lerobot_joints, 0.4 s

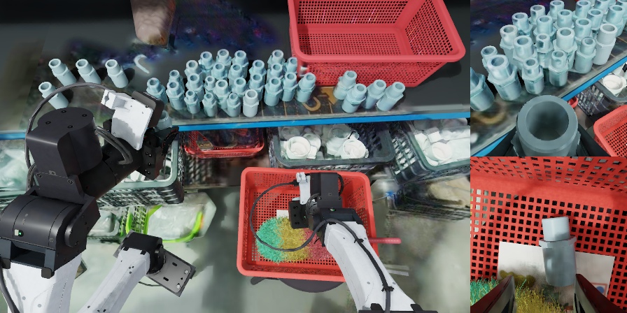R joints 27 96 53 -28 -5 -6, 302 -56 27, 26 23 -94, 57 -82 -4, 42. L joints 17 43 74 -60 16 10, 215 244 362, 89 -3 -45, -4 -100 -2, 34. Camera 46 10 800, 37 20 -91, 47 -88 0
{"right_j1.pos": 27.4, "right_j2.pos": 95.7, "right_j3.pos": 53.0, "right_j4.pos": -27.6, "right_j5.pos": -4.9, "right_j6.pos": -5.7, "right_grip.pos": 43, "left_j1.pos": 16.6, "left_j2.pos": 42.6, "left_j3.pos": 74.2, "left_j4.pos": -59.7, "left_j5.pos": 16.5, "left_j6.pos": 10.0, "left_grip.pos": 35}

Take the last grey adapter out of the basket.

{"right_j1.pos": 27.7, "right_j2.pos": 97.4, "right_j3.pos": 51.4, "right_j4.pos": -22.4, "right_j5.pos": -0.9, "right_j6.pos": -2.1, "right_grip.pos": 44, "left_j1.pos": 33.9, "left_j2.pos": 47.8, "left_j3.pos": 81.9, "left_j4.pos": -65.2, "left_j5.pos": 4.6, "left_j6.pos": 3.3, "left_grip.pos": 0}
